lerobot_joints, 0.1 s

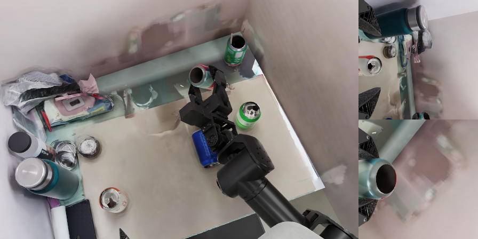R joints -6 -3 25 -101 36 43 -6, 591 -151 142, 94 -13 -32, 12 -74 66, 62. L joints 74 7 8 -148 8 -2 -5, 260 234 217, 94 -14 -31, -16 -99 -3, 92. Camera 206 55 1023, 29 -10 -95, -33 -95 0
{"right_j1.pos": -5.8, "right_j2.pos": -2.9, "right_j3.pos": 25.3, "right_j4.pos": -101.5, "right_j5.pos": 35.6, "right_j6.pos": 42.8, "right_j7.pos": -6.1, "right_grip.pos": 67, "left_j1.pos": 73.6, "left_j2.pos": 7.3, "left_j3.pos": 8.3, "left_j4.pos": -147.7, "left_j5.pos": 7.5, "left_j6.pos": -1.8, "left_j7.pos": -5.5, "left_grip.pos": 100}

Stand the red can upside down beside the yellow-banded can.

{"right_j1.pos": -6.0, "right_j2.pos": -3.8, "right_j3.pos": 22.2, "right_j4.pos": -100.0, "right_j5.pos": 22.7, "right_j6.pos": 39.0, "right_j7.pos": -12.9, "right_grip.pos": 48, "left_j1.pos": 73.6, "left_j2.pos": 7.3, "left_j3.pos": 8.3, "left_j4.pos": -147.7, "left_j5.pos": 7.5, "left_j6.pos": -1.8, "left_j7.pos": -5.5, "left_grip.pos": 100}
